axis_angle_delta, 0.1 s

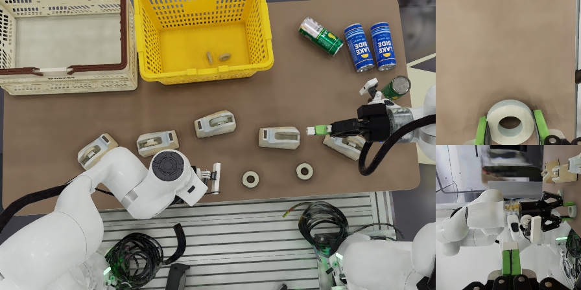R 337 -262 214, 0 100 0, 0 0 -100, 3. L 251 109 15, 0 1 -100, -100 0 0, 43. Camera 112 1 1420, 17 0 -99, -6 -100 -1

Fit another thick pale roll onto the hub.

right position: 0.0 0.0 0.0; gripper: 0.0
left position: 0.0 0.0 0.4; gripper: 0.4
